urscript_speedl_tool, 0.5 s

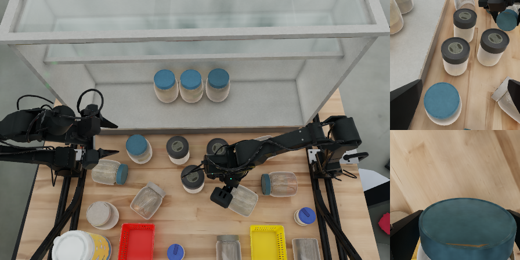R 84 971 207, -17 94 -29, 47 34 82, 75. L -265 789 330, 77 63 12, 15 0 -99, 79. Camera 1051, -2 91 41, 100 2 0

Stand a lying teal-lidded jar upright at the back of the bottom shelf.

speedl(in_tool([0.009, 0.012, -0.025, -0.04, 0.10, 0.00]), a=5) # right
rq_move(145) # right
speedl(in_tool([-0.001, 0.000, 0.000, 0.00, 0.00, 0.00]), a=5) # left
rq_move(0) # left
